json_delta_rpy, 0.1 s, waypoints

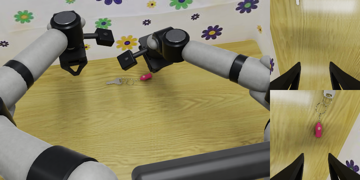R 556 -76 97, 21 3 -98, 95 22 21, 38. L 528 147 181, 1 0 -100, -100 -4 -1, 44. Camera -176 122 1049, 56 -11 -82, -19 -98 0

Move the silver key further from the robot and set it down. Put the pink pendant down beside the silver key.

{"done": true}
